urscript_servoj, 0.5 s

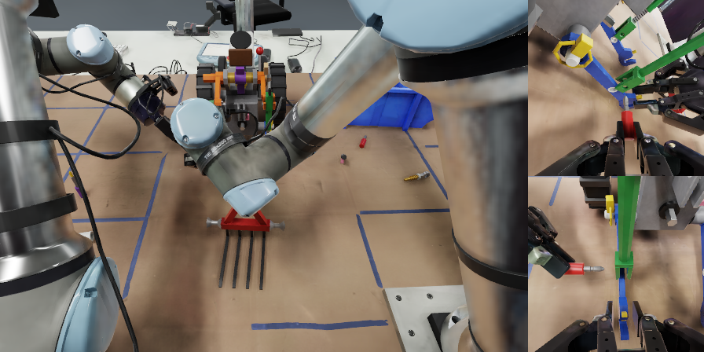R joints 134 -59 118 -177 -114 37, 435 77 49, 59 1 -81, 2 -100 1, 26. L joints -81 -126 -95 -99 53 98, 489 152 67, -50 -70 -50, -71 0 70, 14. Camera -127 -1 562, 71 -5 -70, -5 -100 1
servoj([2.3404, -1.0372, 2.0611, -3.0824, -1.9940, 0.6509]) # right
rq_move(179) # right
servoj([-1.4070, -2.2013, -1.6535, -1.7287, 0.9235, 1.7158]) # left
rq_move(215) # left

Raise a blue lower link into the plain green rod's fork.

servoj([2.3220, -0.9957, 2.0500, -3.1199, -1.9802, 0.6251]) # right
rq_move(255) # right
rq_move(255) # left
